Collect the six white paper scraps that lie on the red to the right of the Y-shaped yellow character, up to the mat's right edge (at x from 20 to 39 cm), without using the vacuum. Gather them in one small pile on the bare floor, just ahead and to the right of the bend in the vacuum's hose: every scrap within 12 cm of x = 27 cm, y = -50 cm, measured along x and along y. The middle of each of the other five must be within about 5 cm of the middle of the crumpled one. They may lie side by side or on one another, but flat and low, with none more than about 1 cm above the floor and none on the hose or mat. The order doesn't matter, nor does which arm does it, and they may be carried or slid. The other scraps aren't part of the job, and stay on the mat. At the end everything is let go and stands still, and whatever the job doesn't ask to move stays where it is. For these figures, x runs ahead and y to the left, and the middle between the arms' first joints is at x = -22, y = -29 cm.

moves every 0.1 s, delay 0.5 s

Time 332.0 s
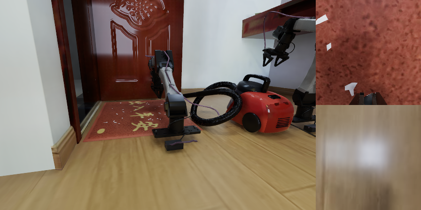C514 R684498508488588546597500524090 L505553522518598505553495415005

L544464527515496488500
L534466523513496490500
L538467524514497489500
L540468525515497488500
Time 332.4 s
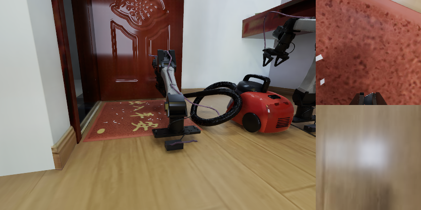C514 R684498508488588546597500524090 L516551526525596510555494417005

L545469528516497487500
L536470523514497489500
L539469524514498489500
L540469525515498488500
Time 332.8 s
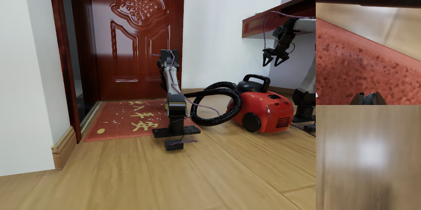C514 R684498508488588546597500524090 L527549530532593516557494418005

L545471527515498487500
L537473522513498489500
L540473523514499488500
L542477523513499488500
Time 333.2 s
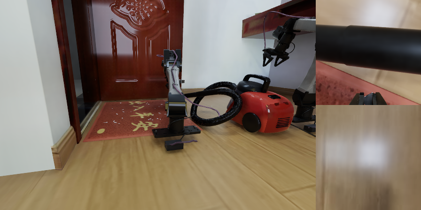C514 R684498508488588546597500524090 L538549535539590522558495419005

L545479525514499487500
L538478523513500489500
L539485522512500489500
L540491522511500488500
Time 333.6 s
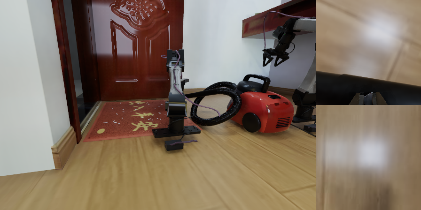C514 R684498508488588546597500524090 L548548539545585529559496419005

L545497523510501488500
L536500520508501490500
L539504518508501490500
L540499519510501490500
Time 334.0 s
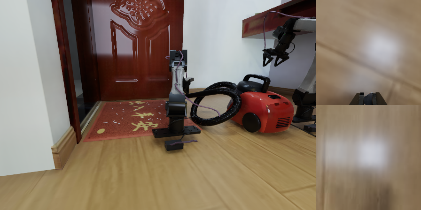C514 R684498508488588546597500524090 L560547543551579535559498419005

L545495522512501489500
L537496518510502490500
L538502516508502491500
L538502516508502492500
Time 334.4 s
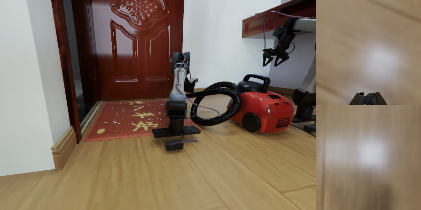C514 R684498508488588546597500524090 L569551546555575537559497419005

L542500518509503492500
L533495516509502493500
L533498512508503494500
L530499509507502495500
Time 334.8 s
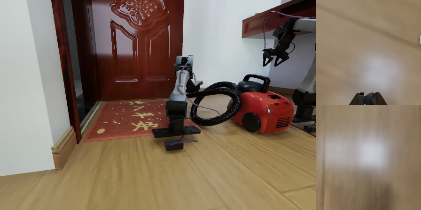C514 R684498508488588546597500524090 L582557548560571538557496418005

L529499511508502495500
L521496510507501496500
L518495510507501496500
L515492511507500496500
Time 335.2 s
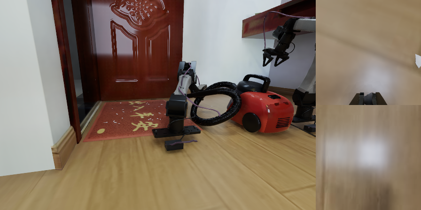C514 R684498508488588546597500524090 L591564549563568538555496417005

L515491512508500496500
L514492511507500496500
L514492510507500496500
L513491509507500497500
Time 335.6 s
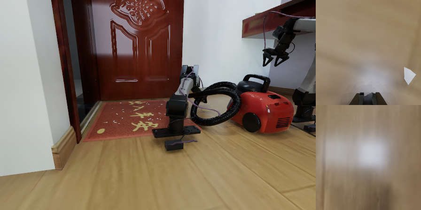C514 R684498508488588546597500524090 L597568549564568536553495415005

L512490510507500497500
L510489511507500497500
L510490511507500496500
L509490509507500497500
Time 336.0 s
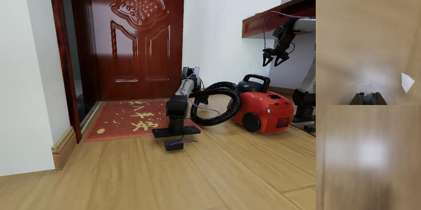C514 R684498508488588546597500524090 L600571549565567536552495415005

L508489509507500497500
L507490508506500497500
L506490508506500497500
L505491508505500497500
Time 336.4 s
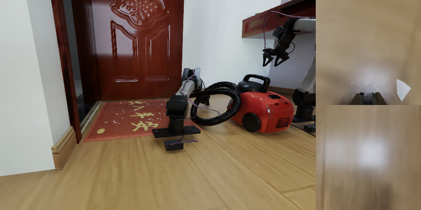C514 R684498508488588546597500524090 L601573549565567536552496415005

L505492508505500497500
L505492507505500497500
L505492507504500498500
L504493505503500498500
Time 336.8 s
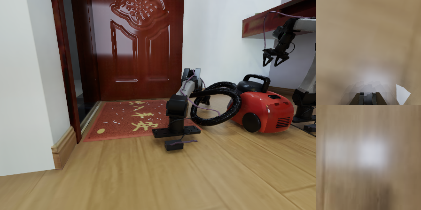C514 R684498508488588546597500524090 L602572549565566537552497414005

L503495503
L502496501
L501496501
L501497500
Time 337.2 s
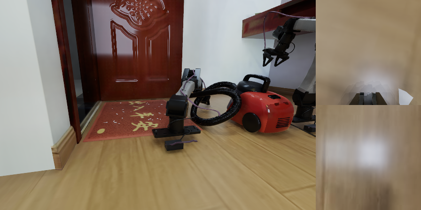C514 R684498508488588546597500524090 L603571550566565538552498414005

L500497500
L500497500
L500498500
L500498500
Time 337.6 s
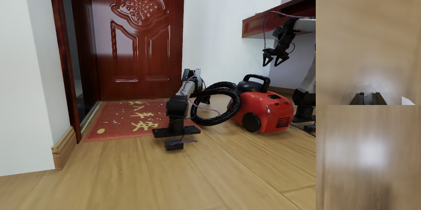C514 R684498508488588546597500524090 L603571551567563540552499415005

L500498500
L500498500
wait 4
L500499499500500500524
L500500499500500500524
L500500499500500500513
hold
hold
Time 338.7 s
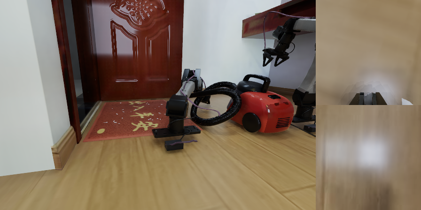C514 R684498508488588546597500524090 L603570551567563540552499415005

hold
L495491500
L490481501
L478464502500499501500
